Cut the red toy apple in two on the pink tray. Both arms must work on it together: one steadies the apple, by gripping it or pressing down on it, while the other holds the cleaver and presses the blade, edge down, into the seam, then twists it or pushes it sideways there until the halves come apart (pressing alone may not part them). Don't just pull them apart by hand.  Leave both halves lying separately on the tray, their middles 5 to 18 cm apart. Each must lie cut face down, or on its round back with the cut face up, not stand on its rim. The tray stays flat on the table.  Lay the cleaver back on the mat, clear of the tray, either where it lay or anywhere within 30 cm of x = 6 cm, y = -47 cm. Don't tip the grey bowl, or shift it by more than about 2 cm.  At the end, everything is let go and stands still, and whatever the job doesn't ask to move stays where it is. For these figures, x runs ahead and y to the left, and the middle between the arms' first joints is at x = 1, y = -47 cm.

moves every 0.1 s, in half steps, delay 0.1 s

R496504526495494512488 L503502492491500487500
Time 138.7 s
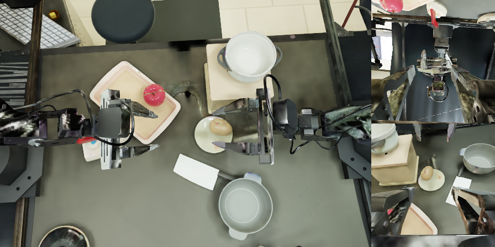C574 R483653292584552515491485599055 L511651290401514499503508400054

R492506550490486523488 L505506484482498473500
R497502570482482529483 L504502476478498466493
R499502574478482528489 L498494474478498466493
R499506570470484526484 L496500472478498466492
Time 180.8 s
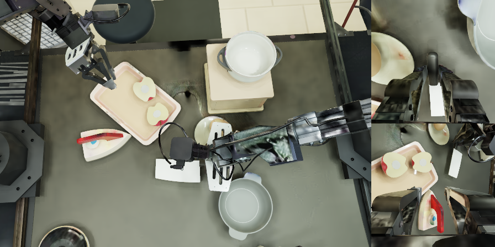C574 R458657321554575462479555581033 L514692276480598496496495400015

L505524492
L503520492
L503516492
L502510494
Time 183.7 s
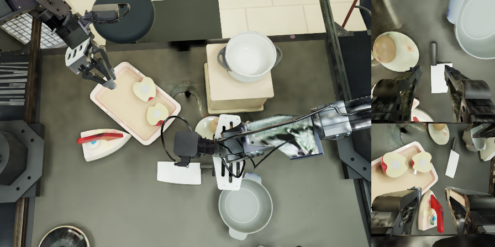C574 R458657321554575462479555581033 L517675276483598495497495400033

L490472503500502506500
L488476503500502506500
L486478503500502506500
L486478503500502506500
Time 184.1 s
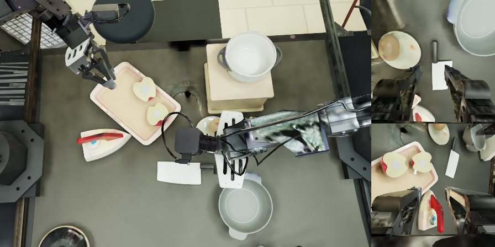C574 R458657321554575462479555581033 L518672277483598495497495400033

L490484503
L494488502
L498494500
hold
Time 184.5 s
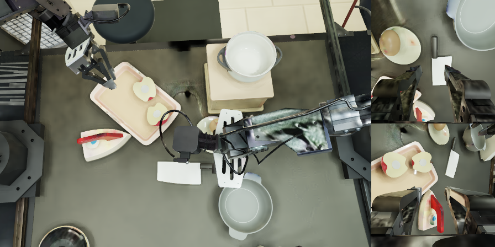C574 R458657321554575462479555581033 L516670277481598495497495400033

hold
hold
hold
hold
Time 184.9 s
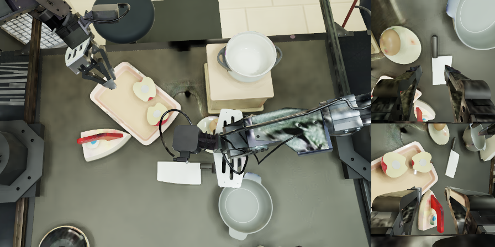C574 R458657321554575462479555581033 L516670277481598496497495400033

hold
hold
hold
hold
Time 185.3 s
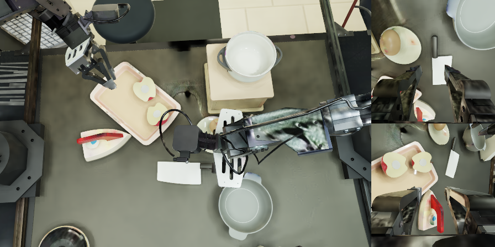C574 R458657321554575462479555581033 L516670277481598496496495400033

hold
hold
hold
hold
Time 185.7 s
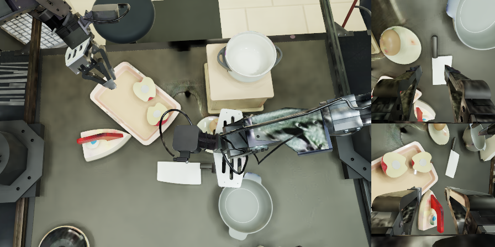C574 R458657321554575462479555581033 L516670277481598496496495400033

done
